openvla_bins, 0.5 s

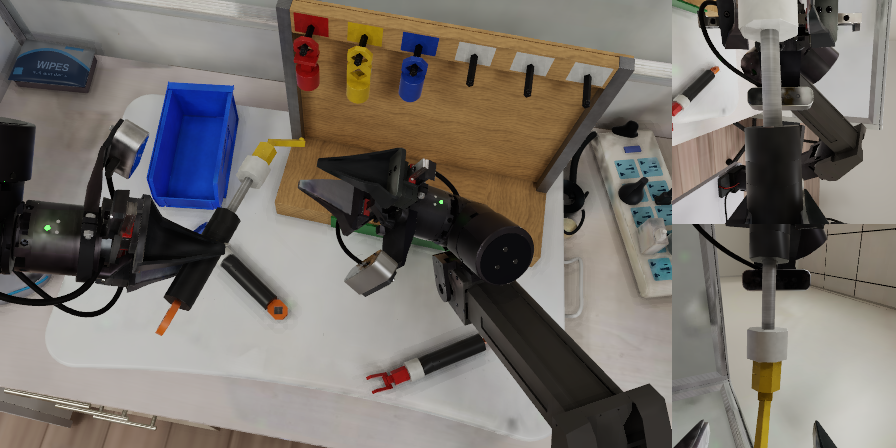R -17 -48 584, -91 -27 -32, 40 -33 -85, 50. L -112 27 509, 91 10 40, 41 -34 -85, 24. Camera 817, 0 -41 -91

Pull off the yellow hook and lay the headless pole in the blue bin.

101 119 117 124 127 131 147 128 128 128 128 128 128 0
